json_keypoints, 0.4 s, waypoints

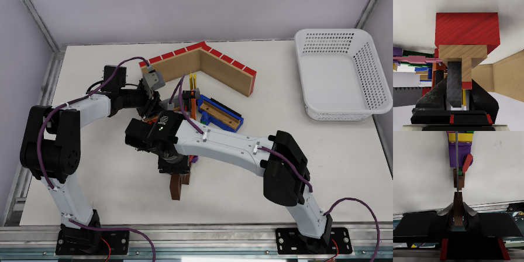R 166 64 116, 30 -5 -95, -9 -100 3, 22. L 412 125 66, 35 -79 -50, 92 40 0, 22. Camera -177 -14 929, 50 3 -87, 0 -100 -3
{"right": {"points": [129.6, 70.1, 229.8, 168.1, 84.5, 115.1, 164.2, 42.8, 116.2]}, "left": {"points": [370.4, 220.5, 126.2, 431.1, 133.8, 65.8, 392.7, 117.1, 65.7]}}

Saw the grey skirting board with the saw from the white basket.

{"right": {"points": [119.4, 61.9, 246.5, 163.6, 67.7, 134.6, 161.5, 47.8, 134.6]}, "left": {"points": [370.4, 220.5, 126.2, 421.1, 129.5, 65.7, 402.7, 121.5, 65.7]}}
